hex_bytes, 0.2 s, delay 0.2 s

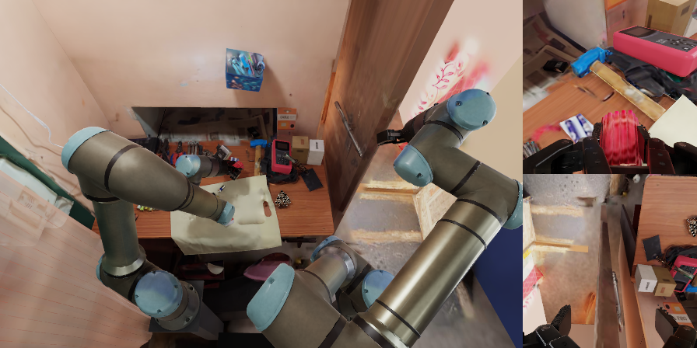R 383 651 534, 1 88 48, -100 2 -1, 87. L -114 1000 688, 45 74 50, 69 7 -72, 39. Camera 1155, -1 84 55, 100 1 0

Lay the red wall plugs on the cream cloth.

8008008008008008000068107EB8067FB80F805FF9
